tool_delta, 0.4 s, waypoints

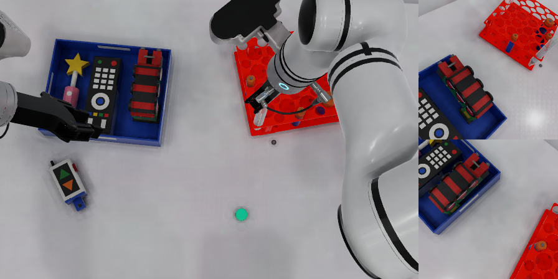R 85 760 279, -10 99 14, 76 -1 65, 16. L -180 744 232, 55 83 8, 62 -34 -71, 32. Camera 932, 0 96 27, 100 0 0

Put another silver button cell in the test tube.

R436500590498501544500 L500500500500500500499
